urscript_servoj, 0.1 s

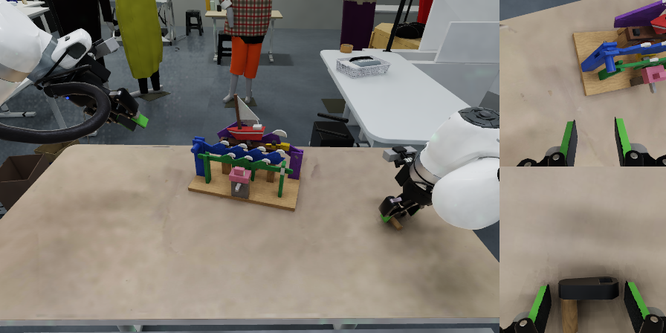R joints 39 -19 -45 -161 -35 159 13, 427 -408 16, 27 -1 -96, 22 -97 7, 75. L joints 17 -21 -21 -135 -52 128 45, 512 255 235, 32 -55 -78, -38 -82 43, 41. Camera -75 5 557, 79 -3 -61, -2 -100 2
servoj([0.6803, -0.3238, -0.7938, -2.8027, -0.6035, 2.7727, 0.2332]) # right
rq_move(37) # right
servoj([0.2920, -0.3681, -0.3705, -2.3608, -0.9030, 2.2256, 0.7855]) # left
rq_move(137) # left

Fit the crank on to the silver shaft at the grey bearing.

servoj([0.6889, -0.3207, -0.7986, -2.7953, -0.5909, 2.7637, 0.2240]) # right
rq_move(153) # right
rq_move(138) # left
